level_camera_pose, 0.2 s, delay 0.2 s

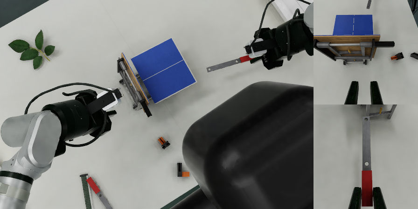R 280 1088 314, -56 82 -14, -29 -4 95, 16. L -127 985 142, 54 79 29, 47 1 -89, 17. Camera 1167, 0 99 16, 100 0 0
R570772329444582486471496595016 L468746286554579529547501411017

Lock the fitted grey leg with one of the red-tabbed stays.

R556776340451584478457498590000 L468746286554579529546501411017
